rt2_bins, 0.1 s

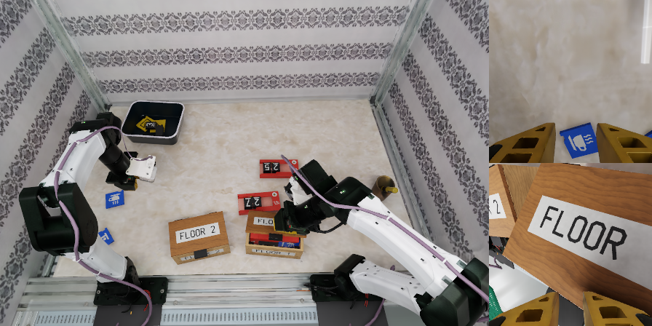R 120 -117 155, -3 57 -82, 3 -82 -57, 13. L 292 310 128, 3 -12 -99, -99 11 -4, 25. Camera -167 -41 893, 56 2 -83, -1 -100 -3

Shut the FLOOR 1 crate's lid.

0 126 128 123 127 128 128 222 128 128 128 128 128 128 189
